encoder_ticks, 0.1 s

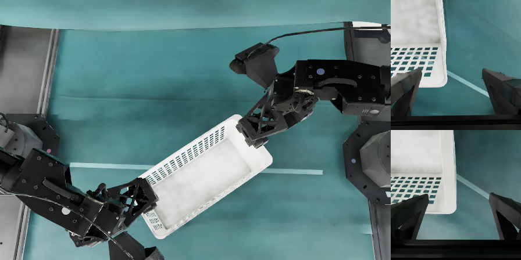R joints -7 -6 20 4 73 48, 32 -136 183, -5 7 -100, 55 -83 -9, 67. L joints -27 0 15 5 75 30, -137 141 172, 6 -4 -100, -54 84 -7, 66. Camera -160 3 805, 29 1 -96, 2 -100 -1
1965,1975,2274,2090,2880,2595,67,1742,2046,2223,2101,2899,2389,66

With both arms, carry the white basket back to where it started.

1962,1970,2273,2088,2880,2595,67,1742,2043,2213,2101,2902,2384,67
